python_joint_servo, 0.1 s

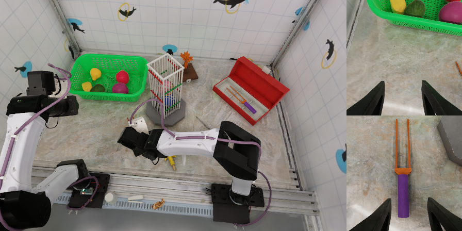R joints 76 106 69 -27 24 40, 173 89 76, 51 28 -81, 50 -87 2, 40. L joints 11 53 54 -58 -1 0, 231 356 200, 55 12 -83, 21 -98 0, 40. Camera -156 -47 829, 52 2 -85, 8 -100 2
right.servo_j([1.332, 1.846, 1.200, -0.471, 0.427, 0.697])
right.gripper.move(0.040)
left.servo_j([0.195, 0.919, 0.943, -1.004, -0.010, 0.004])
left.gripper.move(0.040)

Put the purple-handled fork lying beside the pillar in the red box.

right.servo_j([1.324, 1.902, 1.181, -0.350, 0.409, 0.677])
